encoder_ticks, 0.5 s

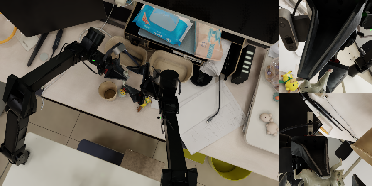R joints 19 109 74 -1 -52 105, 414 -11 158, 20 91 -36, -75 -9 -66, 74. L joints -16 130 103 -33 81 12, 412 -2 154, -22 -97 -13, -66 5 75, 17. Camera 174 -139 1044, 22 7 -97, 33 -94 0
2265,3284,2893,2042,1456,3241,74,1863,3530,3217,1676,2973,2187,17

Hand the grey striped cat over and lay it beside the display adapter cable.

2211,3259,3060,1692,1375,2875,76,1919,3544,3295,1348,2935,2432,0
